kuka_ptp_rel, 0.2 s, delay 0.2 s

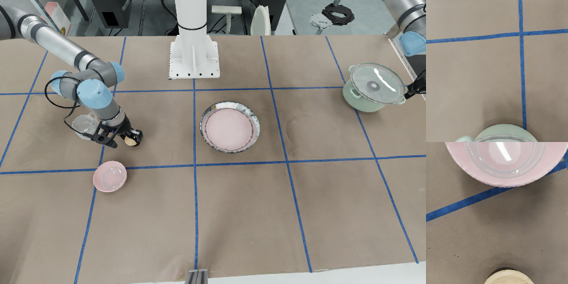R joints 40 -66 93 -80 116 80, 486 -271 45, 0 0 -100, -36 -93 0, 61. L joints -89 -86 -100 -82 -131 4, 446 834 234, -6 9 -99, -6 -99 -9, 87. Camera 857 24 807, -41 6 -91, 6 100 3

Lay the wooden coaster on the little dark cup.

R: GRIP(20.8)
L: GRIP(87.1)
